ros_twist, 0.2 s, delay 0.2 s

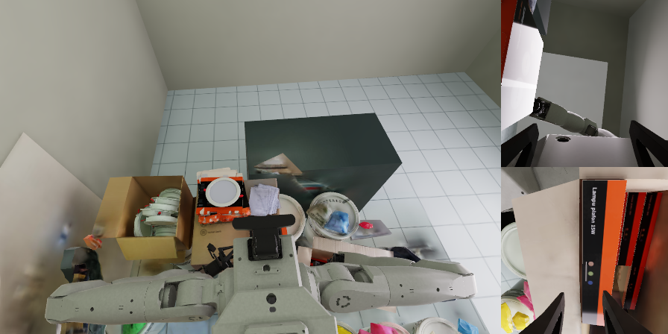R 129 -380 -205, -12 4 -99, 95 -29 -12, 35. L 199 103 130, 50 -86 11, 11 19 98, 83. Camera -102 45 1220, 57 -2 -82, -6 -100 -2

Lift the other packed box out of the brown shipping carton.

right_twist: {linear: {x: 0.000, y: 0.000, z: 0.000}, angular: {x: 0.00, y: 0.00, z: 0.00}}
right_gripper: {position: 0.036}
left_twist: {linear: {x: 0.001, y: 0.086, z: -0.009}, angular: {x: 0.15, y: -0.12, z: 0.19}}
left_gripper: {position: 0.084}
